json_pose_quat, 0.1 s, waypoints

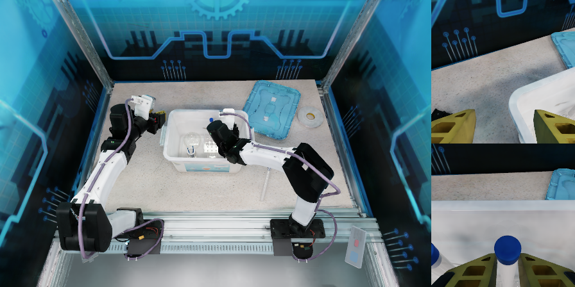R 392 -35 156, 91 -1 -42, -1 -100 1, 14. L 380 225 251, 85 -39 -36, -42 -91 0, 43. Camera -165 2 959, 50 0 -87, 0 -100 0
{"right": {"position": [0.392, -0.035, 0.156], "rotation": [0.006, 0.843, -0.004, 0.537], "gripper": 0.014}, "left": {"position": [0.380, 0.225, 0.251], "rotation": [0.122, 0.805, -0.179, 0.552], "gripper": 0.043}}

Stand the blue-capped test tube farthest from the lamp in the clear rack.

{"right": {"position": [0.393, -0.034, 0.150], "rotation": [0.000, 0.842, -0.011, 0.540], "gripper": 0.007}, "left": {"rotation": [0.124, 0.805, -0.183, 0.551]}}
